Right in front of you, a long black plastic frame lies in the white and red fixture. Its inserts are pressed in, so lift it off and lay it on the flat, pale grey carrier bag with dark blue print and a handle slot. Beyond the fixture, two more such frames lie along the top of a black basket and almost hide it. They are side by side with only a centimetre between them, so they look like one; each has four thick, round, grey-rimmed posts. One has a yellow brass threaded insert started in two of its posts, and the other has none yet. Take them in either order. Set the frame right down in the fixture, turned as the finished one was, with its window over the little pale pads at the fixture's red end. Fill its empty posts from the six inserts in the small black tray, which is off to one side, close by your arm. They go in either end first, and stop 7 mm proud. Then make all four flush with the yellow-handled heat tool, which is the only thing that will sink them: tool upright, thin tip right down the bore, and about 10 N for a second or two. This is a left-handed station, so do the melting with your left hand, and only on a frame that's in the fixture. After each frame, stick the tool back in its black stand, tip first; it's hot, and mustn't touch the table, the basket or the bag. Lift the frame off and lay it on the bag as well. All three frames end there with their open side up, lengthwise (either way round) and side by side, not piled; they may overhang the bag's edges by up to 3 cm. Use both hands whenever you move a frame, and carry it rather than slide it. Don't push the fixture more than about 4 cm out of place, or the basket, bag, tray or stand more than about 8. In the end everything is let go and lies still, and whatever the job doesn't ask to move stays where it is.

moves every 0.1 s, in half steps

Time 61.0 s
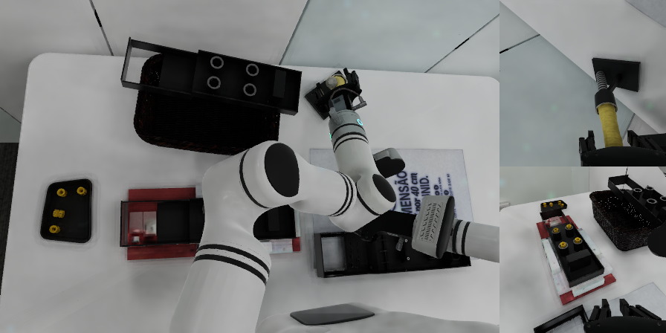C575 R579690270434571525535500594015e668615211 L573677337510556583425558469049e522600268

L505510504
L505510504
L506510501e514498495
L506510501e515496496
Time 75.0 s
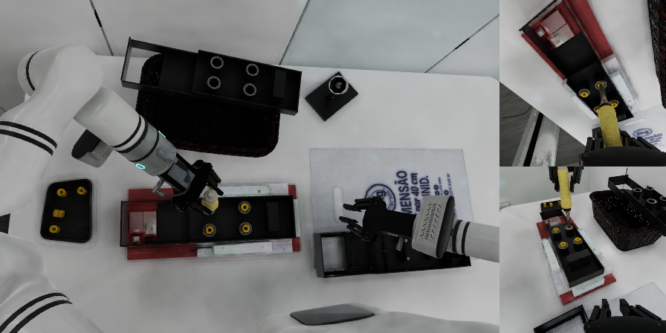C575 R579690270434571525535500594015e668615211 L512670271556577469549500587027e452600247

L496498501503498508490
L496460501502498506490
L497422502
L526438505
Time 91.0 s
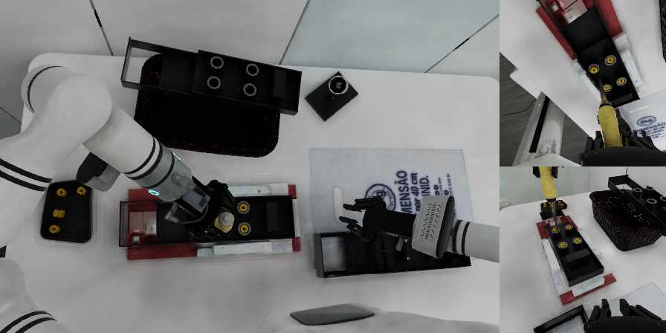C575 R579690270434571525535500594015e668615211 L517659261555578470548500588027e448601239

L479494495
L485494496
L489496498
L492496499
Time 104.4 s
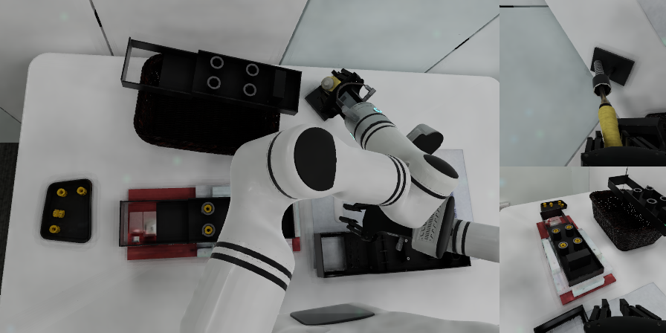C575 R579690270434571525535500594015e668615211 L567668331492566574444559441027e528588269

L527542517514528512490
L522534513513524510490
L518528511510520507490
L512516506505510504490
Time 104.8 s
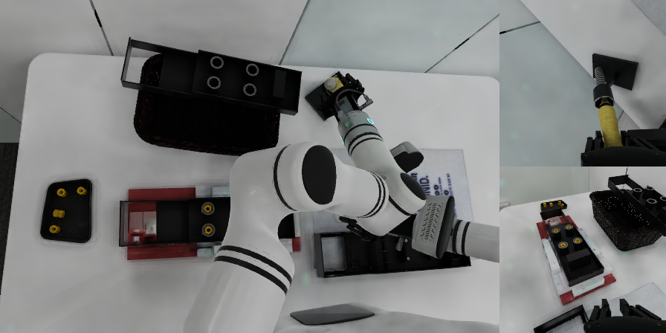C575 R579690270434571525535500594015e668615211 L571674334499560580432559456027e529594267

L509514506502508503490
L511514504504510505490
L509516506505510504490
L508512504504508502490
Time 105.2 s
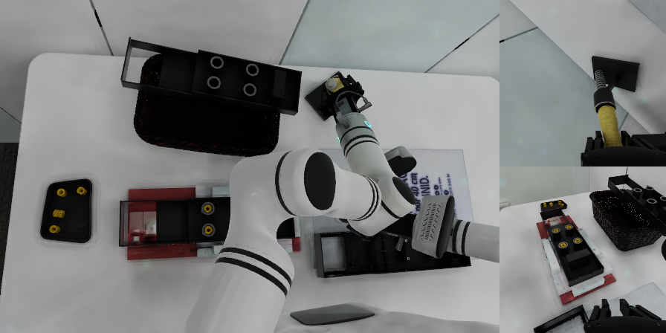C575 R579690270434571525535500594015e668615211 L572677335502557582428558462027e529596266

L507510502502506503490
L508510504502506503490e511502494
L508510504502506503490
L508510501502506503490
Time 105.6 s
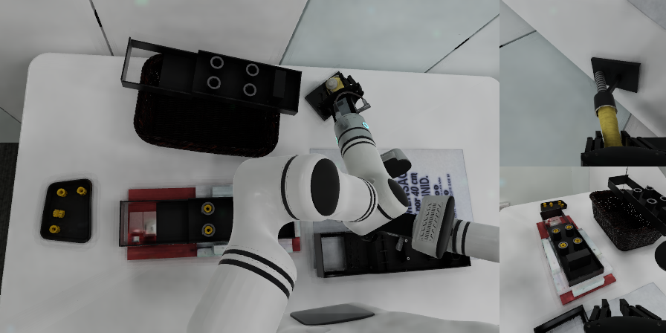C575 R579690270434571525535500594015e668615211 L573678336504555583425557466027e531597266

L506508501
L504506499
hold
hold
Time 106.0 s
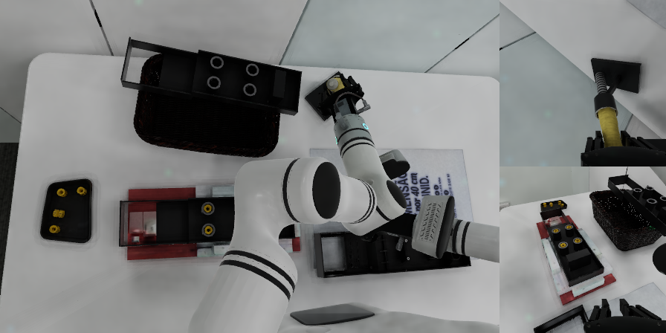C575 R579690270434571525535500594015e668615211 L574679337505555584425557467027e531598265

hold
L502502499500502500520
L502502499500502500520
L500500500499500498518
hold
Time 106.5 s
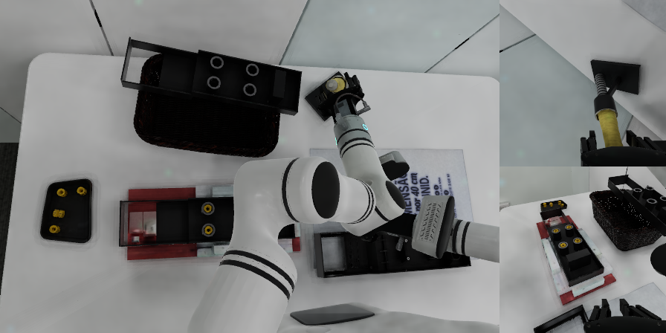C575 R579690270434571525535500594015e668615211 L574679336506555583424557468045e531598265

hold
hold
hold
L486476488
L473452477
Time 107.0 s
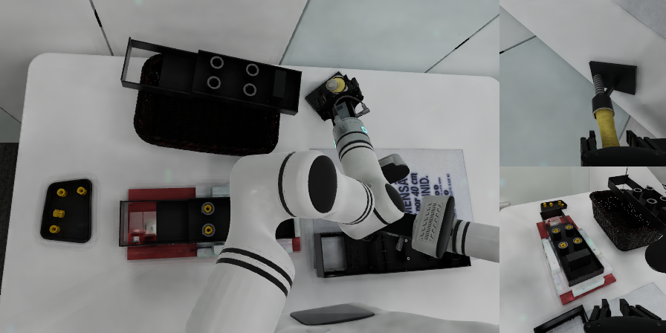C575 R579690270434571525535500594015e668615211 L573677333506556582425557467046e529595267

L465434483
L459434485503494498500
L457438482502492496500
L467456489502494499500
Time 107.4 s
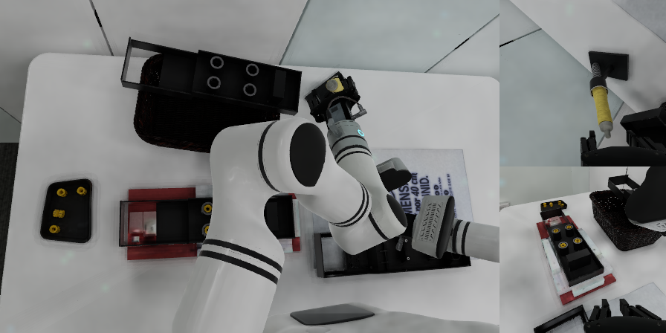C575 R579690270434571525535500594015e668615211 L565666329505556583427558465046e523587271

L468480497497482492500
L462500493493472483500
L454508489491468482500
L452508488491466482500
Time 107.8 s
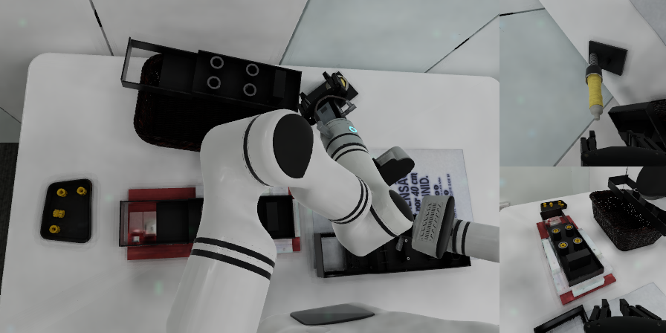C575 R579690270434571525535500594015e668615211 L558666327496560580442564449046e520586272

L454508489491466482500
L454508489490466483500
L454508489490466483500
L454506492491466482500
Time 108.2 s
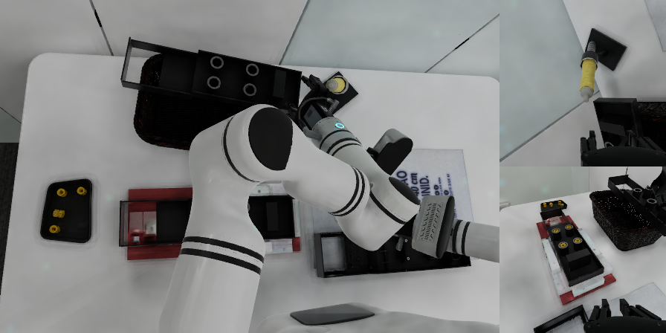C575 R579690270434571525535500594015e668615211 L550667324486567573466566433046e516587273

L451508491491466482500
L453508490491466482500
L454508489491466482500
L454508489491466482500
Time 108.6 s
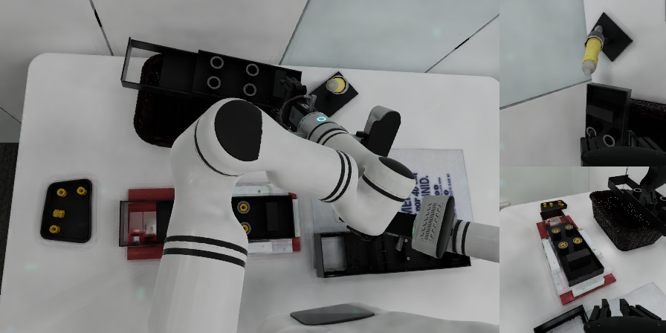C575 R579690270434571525535500594015e668615211 L541669322479574564493564424046e510588274

L453508487489466481500
L453508487489466481500
L453506490491466482500
L452508488491466482500
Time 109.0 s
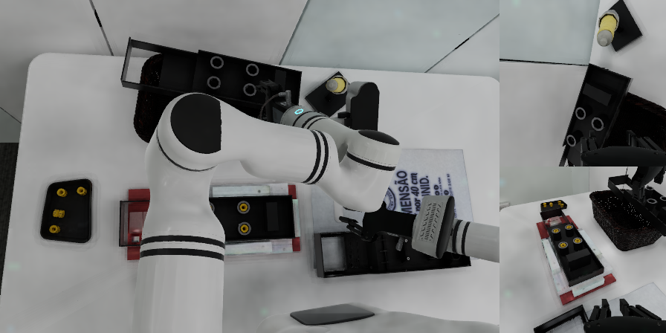C575 R579690270434571525535500594015e668615211 L533671319476581553521558421046e502588275

L453508487491466482500
L452508486490466483500
L451510481490466483500
L447512479491466482500e440516490
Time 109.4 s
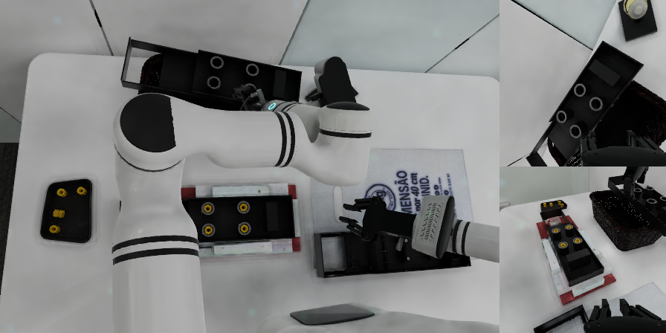C575 R579690270434571525535500594015e667616212 L524673316476588542547548426046e493589274

R486502505498496491500 L444516472490466480500e434520484
R472504509497490482500 L439518465489466481500
R459500515501482482500 L440520460490466483500
R459500515500482480500 L441522457491468482500
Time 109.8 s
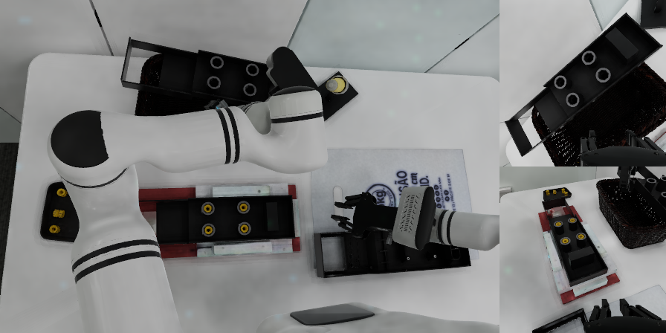C575 R575692271441579518529499596015e664620221 L514676308481593530569535437046e480593270

R472498509500490487500 L461514471494480489500
R472498509502490489500e469522545 L459514471496480491495
R474506505498488484500 L459518461494476485495
R470500510499488488500 L453518463492478489500
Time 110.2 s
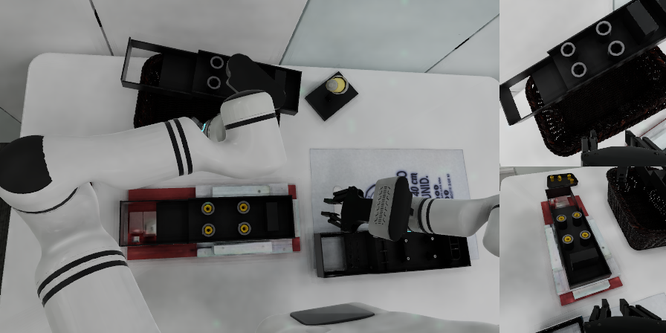C575 R570692273448584514522497597015e657624233 L505679301485596523581525447042e468595264

R472500509500490490500 L457518462493480490500
R475504506498490487500 L457520455493478488500
R472502506498488487500 L450522452493478488500
R472500506499490488500 L451522454494478489493
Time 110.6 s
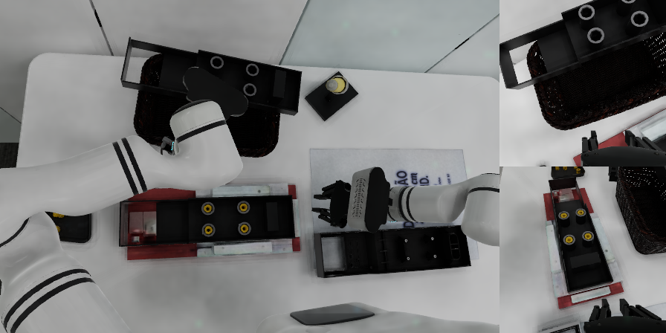C575 R565693275455589510516497599015e649625244 L497683293491598517590516458041e458596255

R471502504498490487500 L450522450493478488493
R472502506499488486500 L448524446493476488495
R480500503500492493500 L465516466495484494500
R481500501500492493500 L468516464495486494500
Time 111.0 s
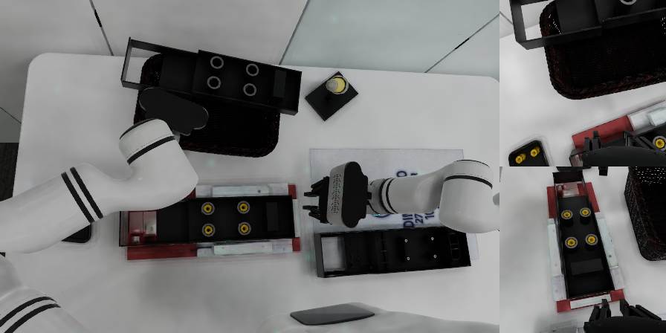C575 R561693276462592507510497599015e641624253 L489687284496599513595508470035e450596244

R481504504498492487500 L463518457496482488500
R472502506498490487500 L446524443493478488500e461502420
R478500501500492493500e460500520 L463516463495486494500e477504445
R480500503500492493500e460498517 L466518461494486492493
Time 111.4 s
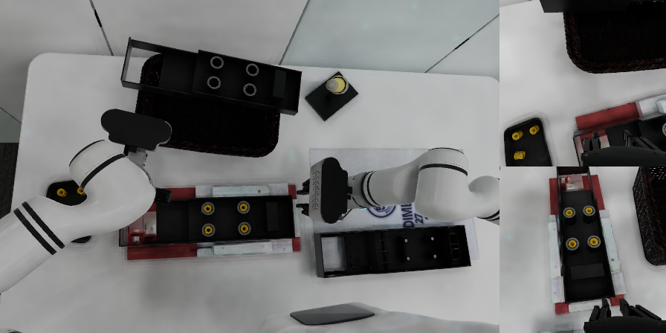C575 R557694277469595504504497600015e632623259 L482691276502600510598500481034e444596232

R481504504496492488500 L462520456494482489493
R475502506498492487500 L448524444493476490495
R478500501500492493500 L464516462495484494500
R481498501498494494500 L470514470495488494500
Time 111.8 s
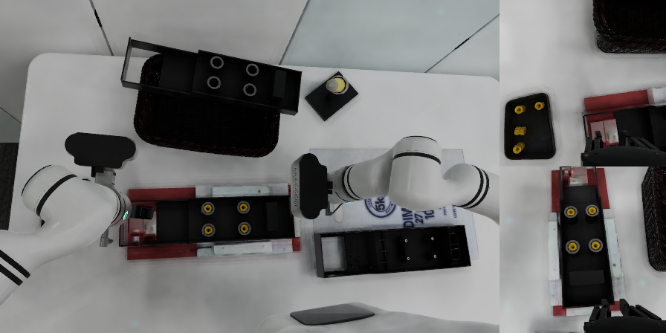C575 R554695278476597501500499600015e624621264 L475694268508600507600493493028e440595221

R487500502498496494500 L475512473497490492500
R484500502501494494500 L474512472496488495500
R489502498499494496500e480478520 L479510478498490497500
R490500500499496496500e483476520 L484508485499492496500
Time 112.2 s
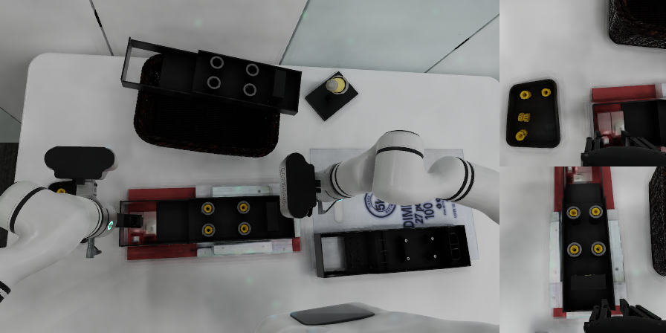C575 R552695278479598499496500600015e619618266 L471696263511599505599489500028e440594215

R495498506 L485506486498494497500
R496500505500498497500 L487504490499496498500
R496502501 L491504492499496498500
R494500499499498498500 L491504492
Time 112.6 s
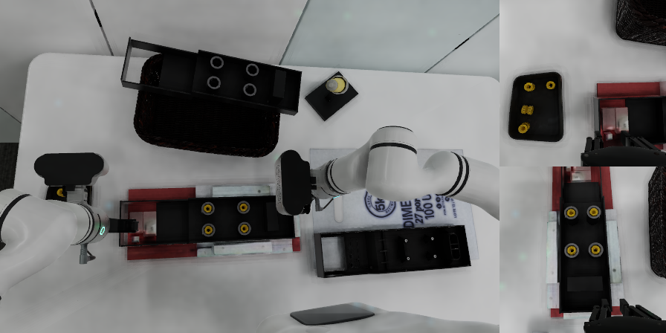C575 R551695279481598500496500600015e617616268 L469697261513599505599487503028e439593213

R494500499499498498500e490484513 L491504494499496498500
R494500499500498497500e490482513 L491504494
R497498502 L492502493499496498500
L495500496
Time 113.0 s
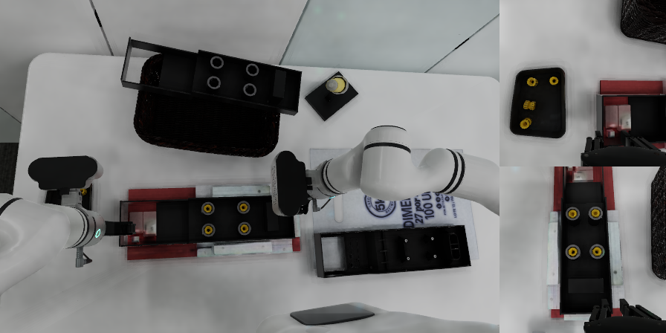C575 R550695279482598499495500600015e616614269 L468698260514599504599486506028e439593212

hold
hold
hold
R500518503 L497516512
R501530504 L497528522
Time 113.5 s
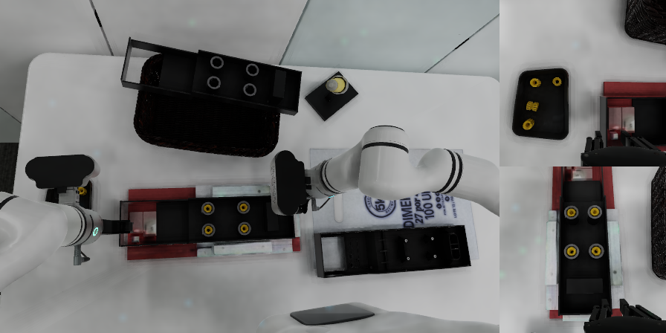C575 R550697279483598500495500600015e616615269 L467700261513599504599487507028e440594212

R498532501 L503530525
R497518500 L505518516
R496514498 L505518506
R499516498e496494505 L503520500
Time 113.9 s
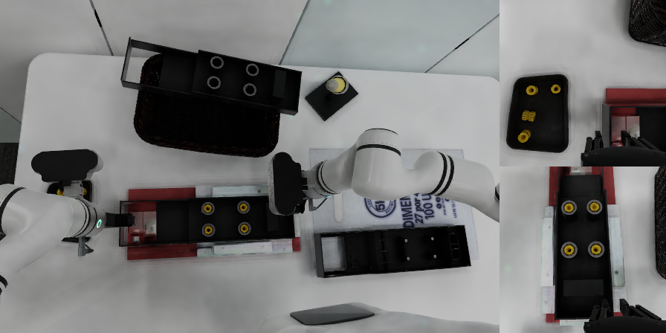C575 R550701279483598499495500600015e615616268 L467704264513599504599486506028e441598215

R499516498e498492507 L503520500
R500510503 L501516502
R500510503 L503512500
R500510500 L503512500
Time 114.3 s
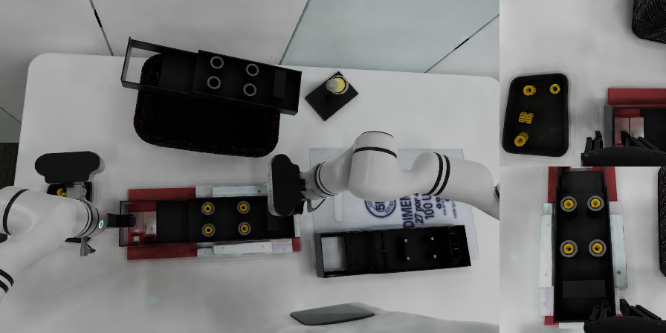C575 R550704280483598499495500600015e615615269 L467707264514599504599486506028e441600215

R499508498 L501510502
R499508498 L501510502
R499510498e496490505 L503510500
R499508498e496488508 L502508499
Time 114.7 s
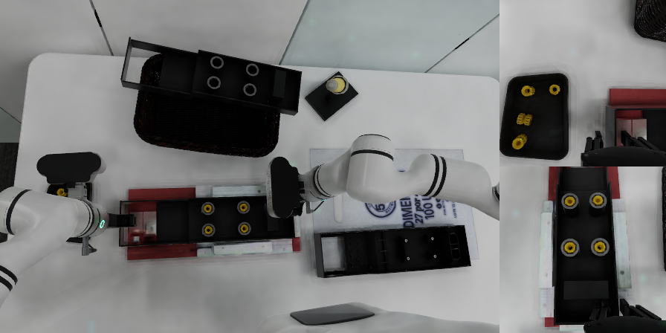C575 R550706279483598499495500600015e615615269 L467709264514599504599486506028e442601216

R498500504500500500484 L502504499500502500472
R500500503500500500484 L502502499500502500472
R500500500500500500493 L502502499500502500483
hold
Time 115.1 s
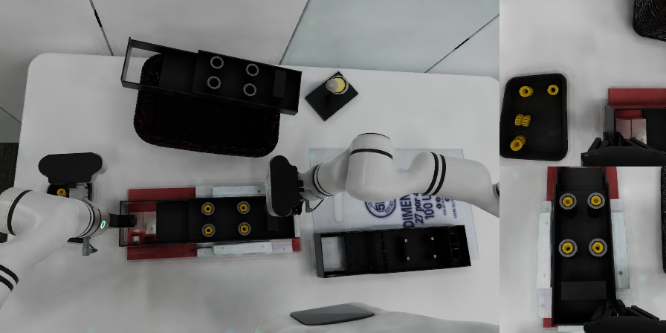C575 R550706279483598499495500600003e615614270 L467709264514599504599486505005e442601215

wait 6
R500474500 L500474500
R500446500 L500446500
R504434505 L502432503
R506436505 L507436502
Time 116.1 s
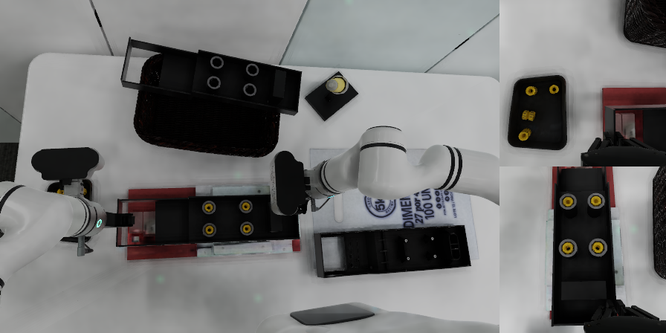C575 R550696279483598499495500600003e617610272 L468699264514599504599486505005e440596215

R535458507 L534454505
R560478510 L559472509
R553492508 L552484509
R556498508500500500498 L554490510503502500496
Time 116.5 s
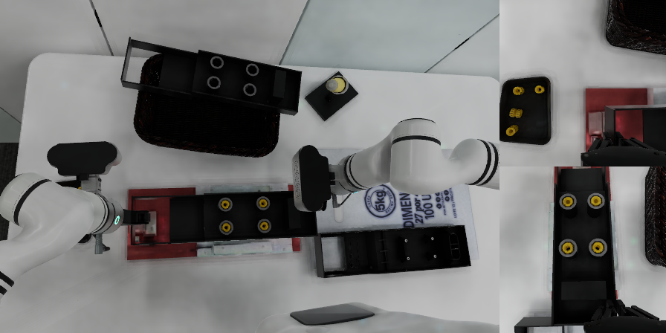C575 R559691280482598499494500600003e626608272 L476694264513599504599487506005e440595219

R568502507 L566494508
R576504509498502501498 L573494511
R574504510e570508470 L572494514501502502496
R577502510498502501498e569508466 L576494511e528544551
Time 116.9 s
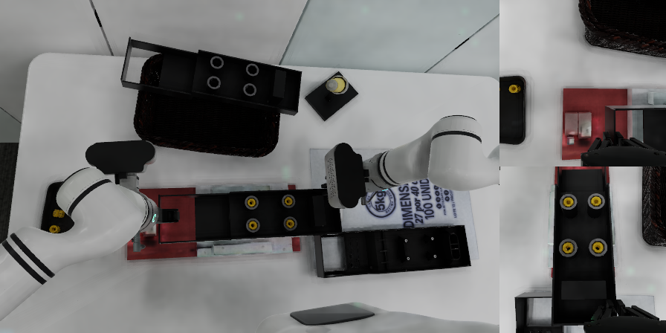C575 R572692282480598499494500600003e639608268 L490694265511599504599488507005e443600226

R575504507 L573494511
R576504506 L574494510501502502496
R578502507501502502498 L576494511
R576502509 L574492512
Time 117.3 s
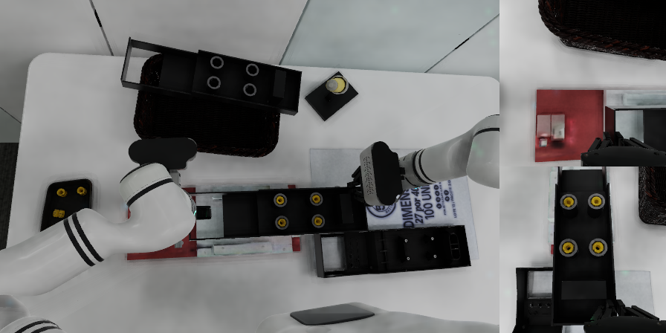C575 R586692283479598499494500600003e651607261 L504693267510599504599490507005e450607237

R575504507 L574494510
R577504510 L577494510501502502496
R576504509498502501498 L574494510
R576502509e541496457 L576492511
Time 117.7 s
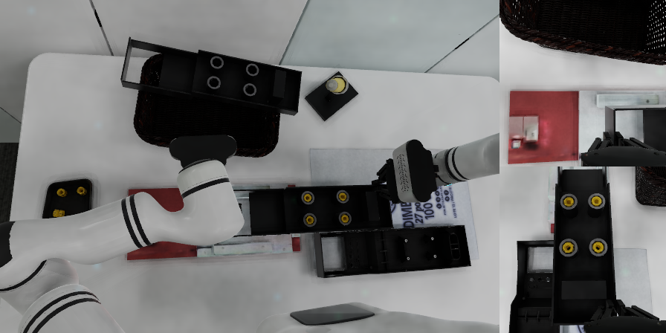C575 R600692285477597499493500600003e660604254 L518692268509600504599491506005e461613247

R576502506e537496455 L576492509
R574504502 L572494506501502502496
R575504504498502501498 L575494507
R579504506 L579494509
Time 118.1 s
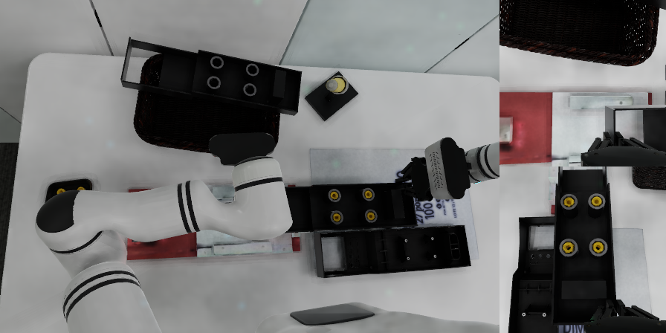C575 R614693286476597498493500600003e666602247 L531692270507600504600492506005e474616256

R576504506 L573494508500502500496
R574502505 L573492508
R578502507500502500498 L578492507501500502496
R576502506 L575492504
